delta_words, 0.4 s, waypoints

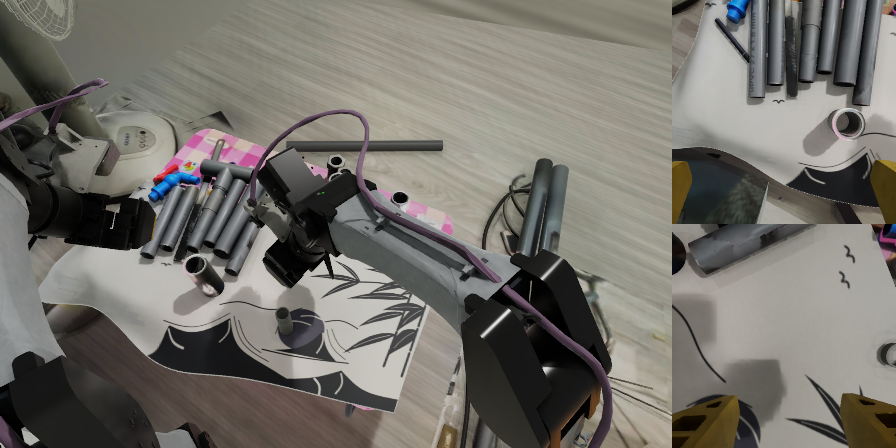R -64 603 344, -27 92 27, 65 -4 76, 53. L -309 477 326, 5 89 46, 99 1 -14, 94. Camera 701, 0 83 56, 100 0 0

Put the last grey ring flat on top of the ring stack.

R right 74 down 19 away 91 tipaway 5 cw 30 tipleft 3 open 1 L right 0
